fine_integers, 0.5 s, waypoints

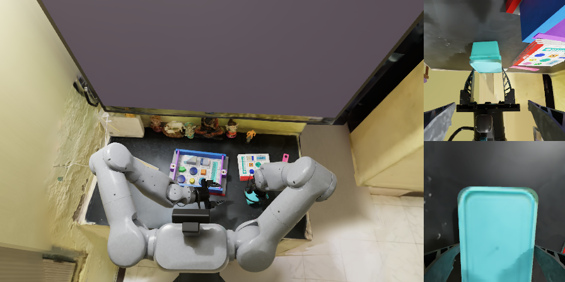R 277 -295 58, 1 0 -100, 96 26 1, 67. L 256 -119 137, 16 -90 -41, 98 17 0, 69. Camera -88 -43 1285, 48 -2 -88, 1 -100 2
27697,-29482,5796,19022,24910,37,6690,25595,-11894,13723,13591,16150,-8724,6937

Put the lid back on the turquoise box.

27697,-29482,4996,19003,24930,32,5678,25631,-11881,13821,13567,16132,-8746,7040
